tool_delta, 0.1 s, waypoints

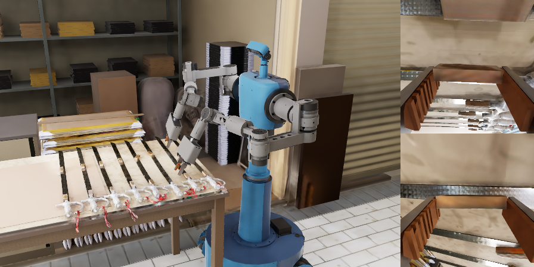R -179 766 1956, -34 92 17, 22 26 -94, 48. L -100 763 1599, -44 88 -16, 36 1 -93, 44. Camera 806, 0 34 94, 100 0 0

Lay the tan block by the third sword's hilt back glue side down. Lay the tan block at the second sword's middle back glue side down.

R501500501499497499494 L500501502500498500495
